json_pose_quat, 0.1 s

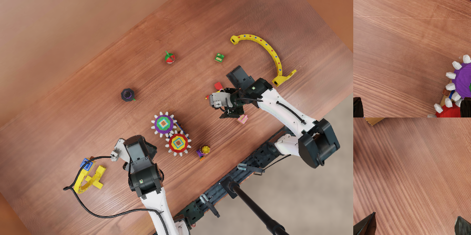R 259 -157 113, 11 51 -86, 84 -50 -19, 61. L 319 190 229, 37 6 -93, 37 -93 9, 67. Camera 253 65 1273, 7 -6 -100, -61 -79 0
{"right": {"position": [0.259, -0.157, 0.113], "rotation": [0.206, -0.848, -0.456, -0.173], "gripper": 0.061}, "left": {"position": [0.319, 0.190, 0.229], "rotation": [0.008, 0.962, 0.193, 0.193], "gripper": 0.067}}

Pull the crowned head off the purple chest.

{"right": {"position": [0.234, -0.102, 0.141], "rotation": [0.119, -0.831, -0.535, -0.100], "gripper": 0.062}, "left": {"position": [0.315, 0.194, 0.212], "rotation": [-0.006, 0.966, 0.196, 0.170], "gripper": 0.066}}
